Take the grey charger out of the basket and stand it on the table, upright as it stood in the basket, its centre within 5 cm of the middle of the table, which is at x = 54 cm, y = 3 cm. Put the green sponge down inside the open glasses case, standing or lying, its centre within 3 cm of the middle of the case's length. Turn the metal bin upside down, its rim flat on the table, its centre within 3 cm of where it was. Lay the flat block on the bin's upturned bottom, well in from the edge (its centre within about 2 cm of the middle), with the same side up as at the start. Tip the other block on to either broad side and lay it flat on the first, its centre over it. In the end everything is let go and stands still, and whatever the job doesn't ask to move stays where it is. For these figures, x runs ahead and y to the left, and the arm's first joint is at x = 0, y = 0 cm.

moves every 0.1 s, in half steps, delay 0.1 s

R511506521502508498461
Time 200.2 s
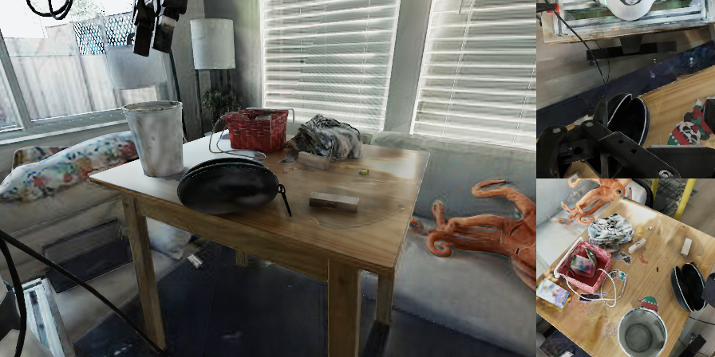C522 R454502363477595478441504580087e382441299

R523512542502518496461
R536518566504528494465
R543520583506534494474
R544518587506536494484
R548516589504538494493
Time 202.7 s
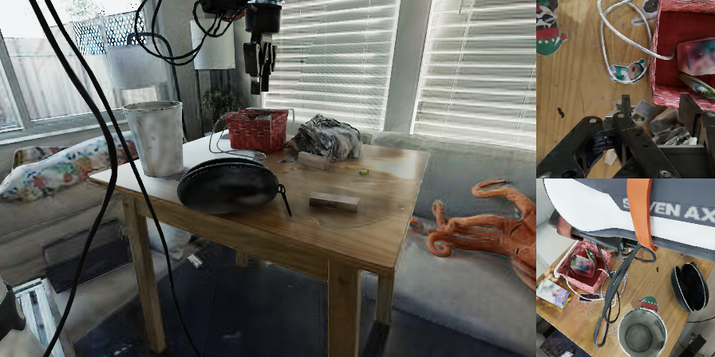C522 R491522430494600501536501593048e420441336

R542508563497524492500
R533502550498520494500
R529500542498516494500
R526498534498514494500
R522498530498512494500
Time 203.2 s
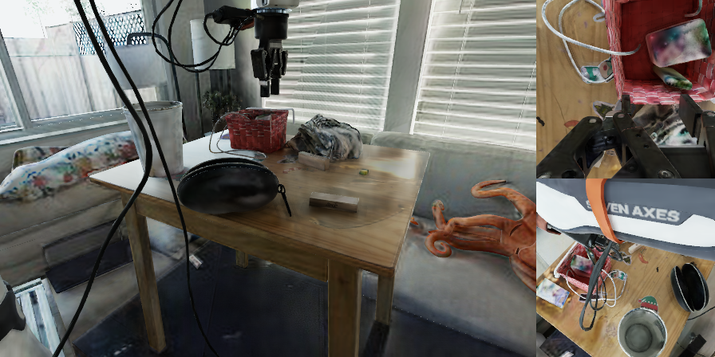C522 R496525439497600501547501588048e426445343

R520498527498512496500
R518498525496510496500
R519498523496510496500
R519498521496510496500
R513498515496508496500
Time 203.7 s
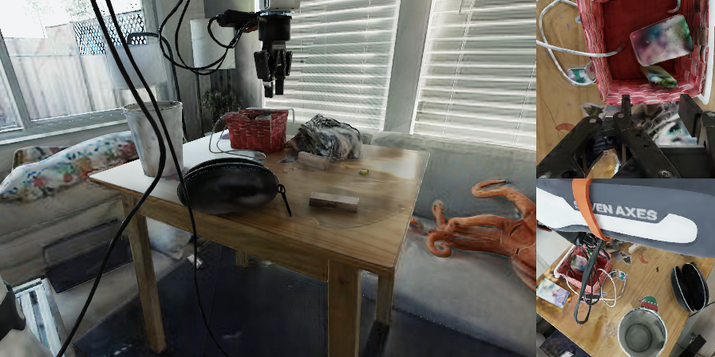C522 R499525443498600501552500585048e429447345

R511496509496506496500
R508494505496504498500
R506492502
R506492500
R504492498
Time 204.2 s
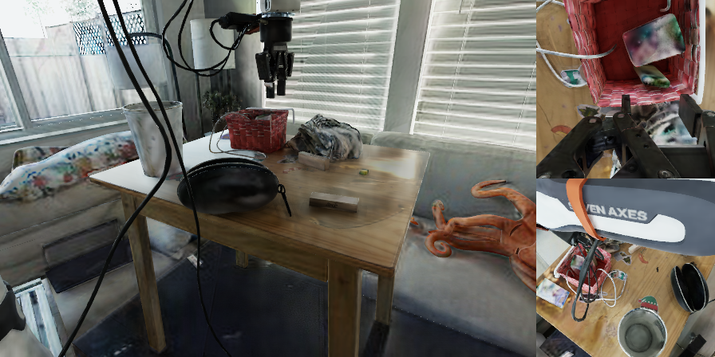C522 R500526445499600501554499584048e430448347

R502494498
R502496498
hold
hold
hold
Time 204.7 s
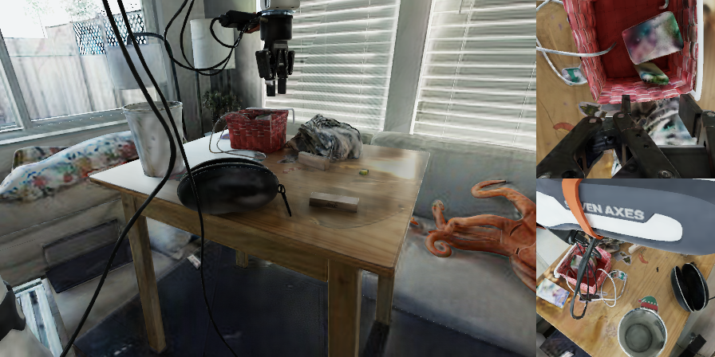C522 R500525445500600500554500584048e430448348

hold
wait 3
R495512508500504500500
R495526516500510500500
R493542516500510500500
R495554516502506498500
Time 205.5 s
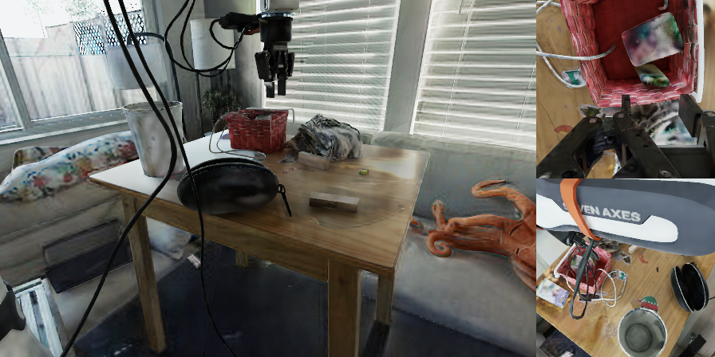C522 R500526446499600499556502583048e431449348

R499560512
R502562506
R500546500
R500540498
R500536498
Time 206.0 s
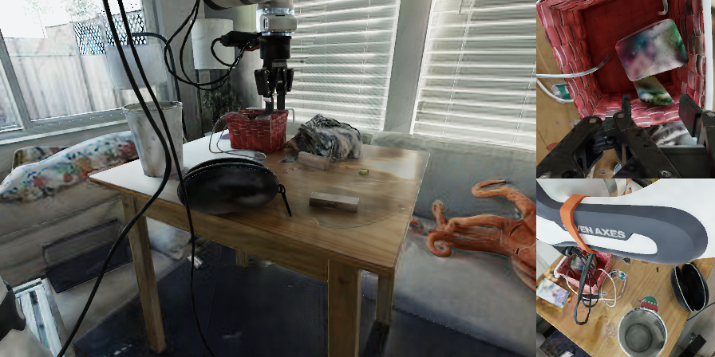C522 R499536448499600498558502582048e432451351

R500534498
R498528498
R498526498
R498524498
R500526498
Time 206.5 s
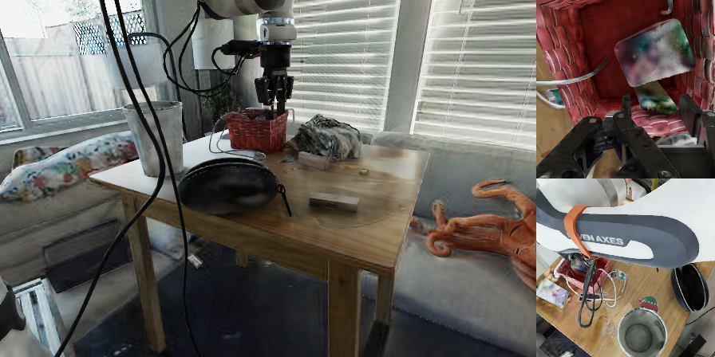C522 R499540448499600498558502582048e433451351

R500528498
R500528498
R500524498
R500516498
R500510498
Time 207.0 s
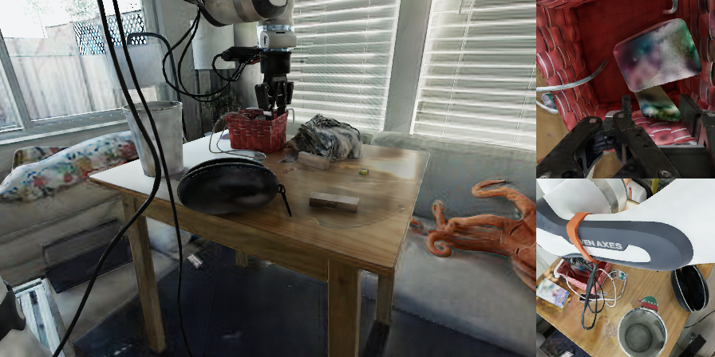C522 R499544448499600498558502582048e433451351

R498508498
R498506498
R498506498
R498506496
R498502494
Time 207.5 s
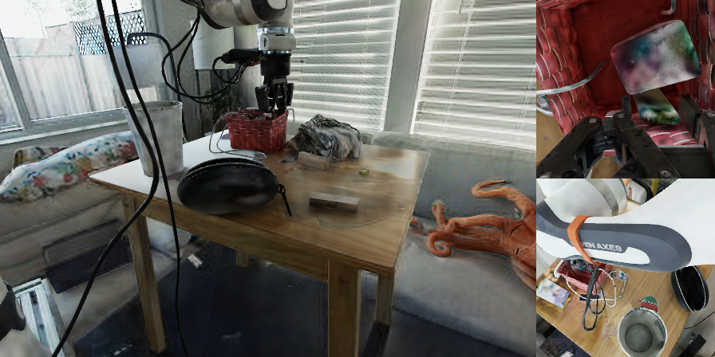C522 R500544448499600499558501582048e433451351

R498502494
R498502494
R498500494
R500494496
R500492498
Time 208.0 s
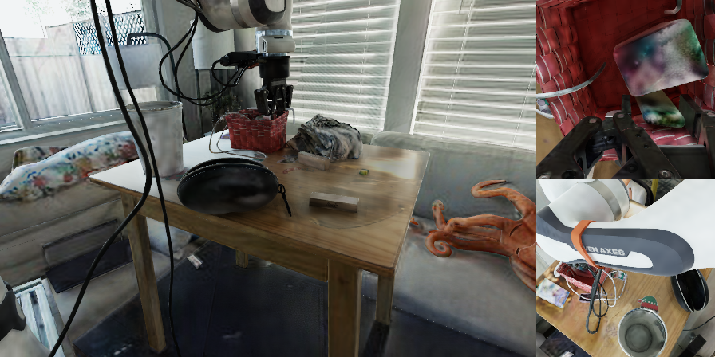C522 R499546448500600500558500581048e433451351

R500492500
R500496500
hold
hold
hold
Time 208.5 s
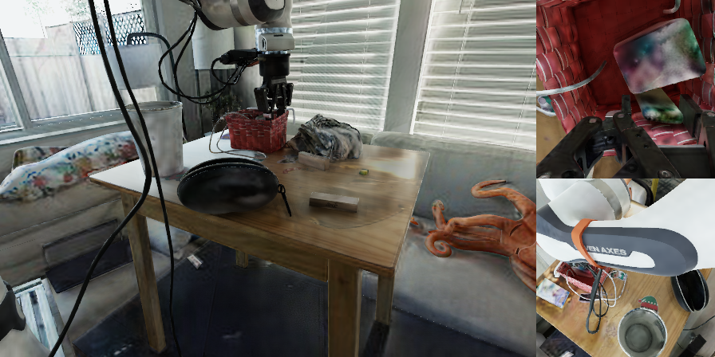C522 R499545448501600500558499581048e432450350

R498502498498500502460
R498500498498500502460
R500500498498500502460
R500500500500500502464
R500500502500500500473
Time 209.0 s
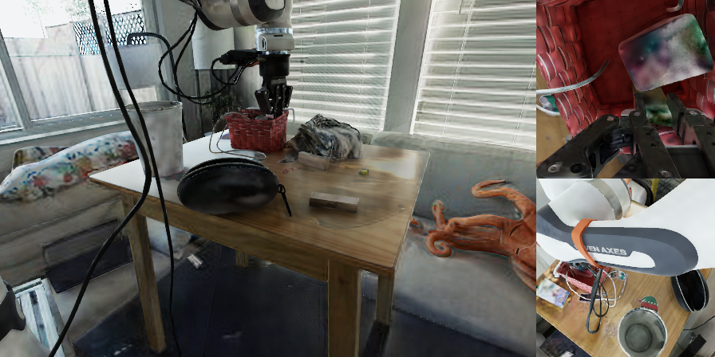C522 R499545447500600500558500581026e432450350

R500500502500500500474
R500500502500500500474
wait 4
R500472502
R500446502
R500408504
R500382504
R496364500502504500490
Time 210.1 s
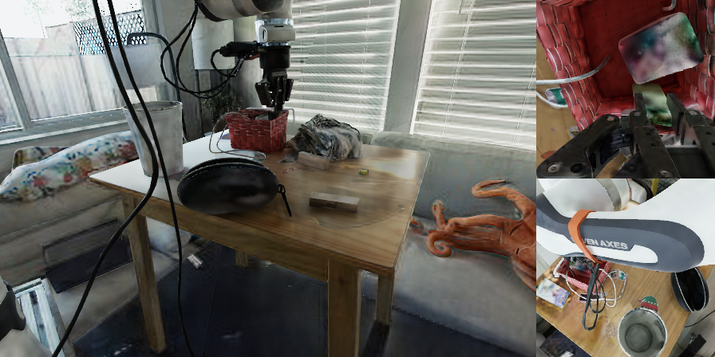C522 R500538447501600499558500581026e431450350

R494360496502510502490
R484386473502518502490
R477414452502524502490
R470438436502526504490
R473464446504520504490
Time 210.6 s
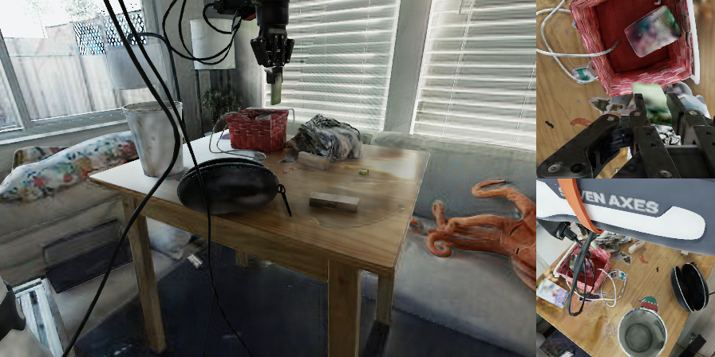C522 R499516443502600498565500576026e427446346

R468484434504520506490
R463496421504520506490
R458502407504522506490
R463500423506516504490
R461502419508516503490
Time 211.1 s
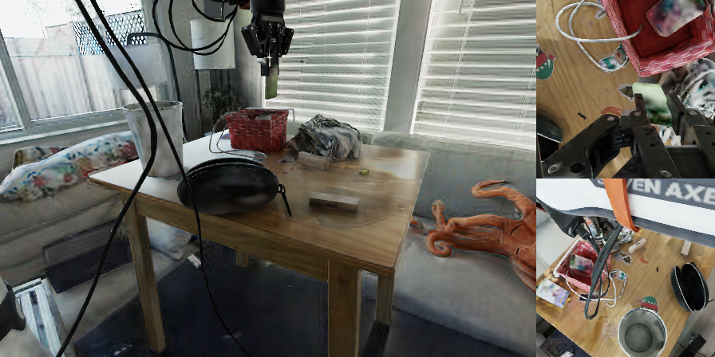C522 R496512430501600496574502567026e421442338

R459506417508518503490
R460512411510520501490
R467512430510516501490
R467514430510514501490
R465518426510516501490
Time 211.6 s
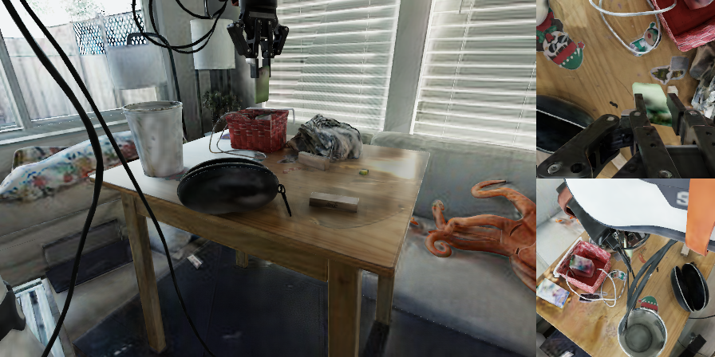C522 R491512415500600495580503560026e412438328

R463520417510518501490
R470518434510514501490
R468518432512516499490
R467520430512516499490
R465522422512518499490
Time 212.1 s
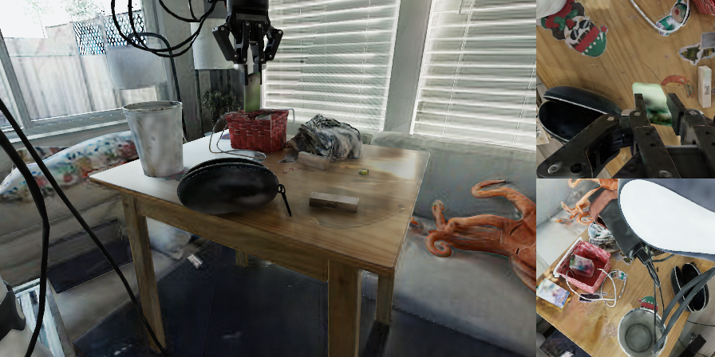C522 R486514401500600495585503553026e403437319

R470518438512514499490
R470518436512516499490
R468522432512518499490
R467526424510520499490
R474522440512516499490
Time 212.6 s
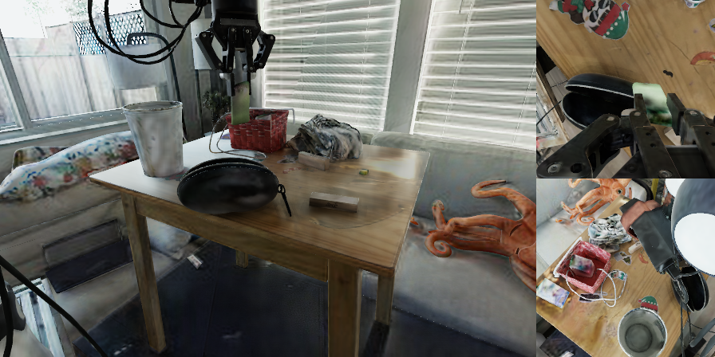C522 R482518387500600495590503544026e393437310

R474520444512518499490
R477518450512518497490
R479518455510518497490
R483518461510516497490
R484516467510514497490
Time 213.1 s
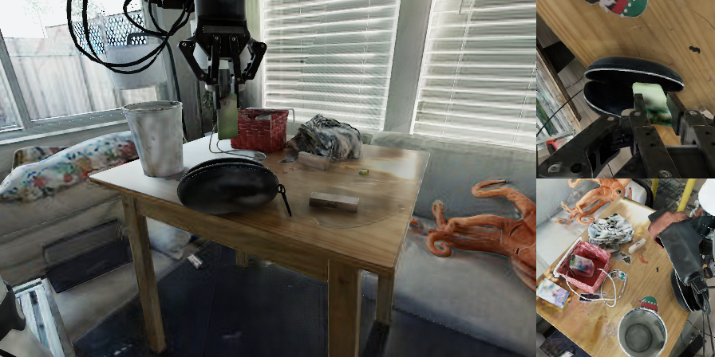C522 R478521375499600495594503535026e384439304

R490512473510512497490
R493510482510510499490
R495508486510510499490
R497508490510512499490
R497508490510514497490
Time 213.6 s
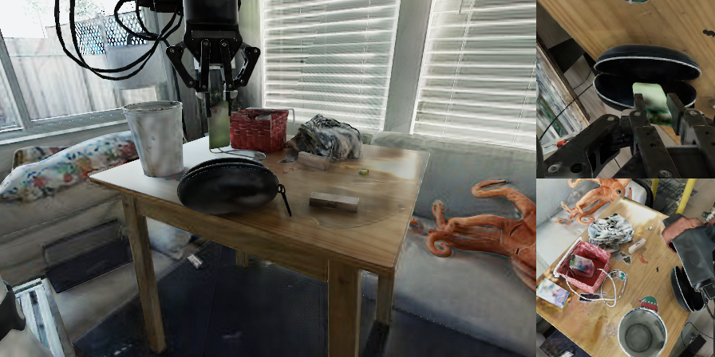C522 R475523369499600495596502529026e379441301

R497508490510516497490
R498508494510514497490
R500506500510510497490
R502504506510506499490
R501502508510504499490
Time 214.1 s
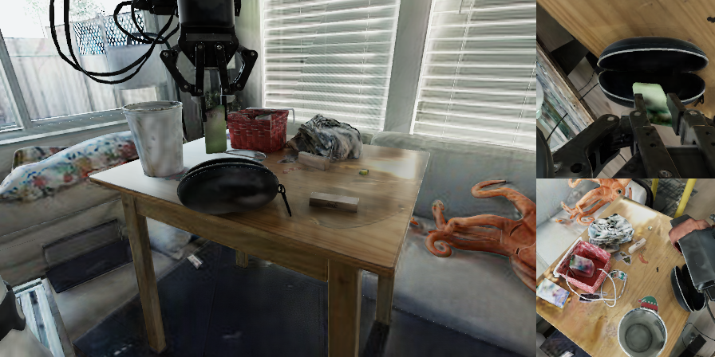C522 R474524366499600496597502522026e377442300

R503502510510502499490
R503502510510502499490
R501502508508502499490
R502500504
hold
